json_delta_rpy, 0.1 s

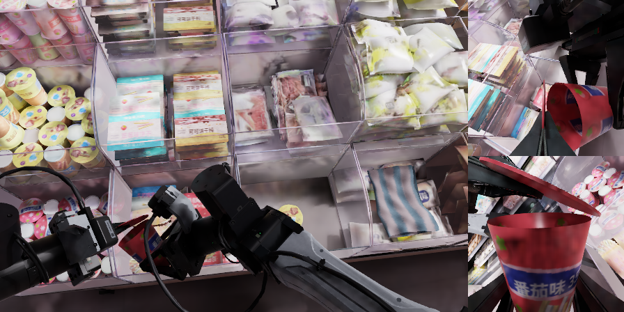R 180 47 364, -14 88 -46, 71 -23 -67, 51. L 220 95 407, 46 -71 -53, -89 -41 -22, 1. Camera 77 -74 945, 43 -4 -90, -7 -100 1

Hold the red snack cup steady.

{"right": {"position": {"x": 0.2, "y": 1.7, "z": 1.5}, "rotation": {"roll": -0.4, "pitch": 0.6, "yaw": -0.6}, "grip": 0.10}, "left": {"position": {"x": 1.9, "y": 0.8, "z": 0.4}, "rotation": {"roll": -0.2, "pitch": 0.4, "yaw": -0.6}, "grip": 0.14}}
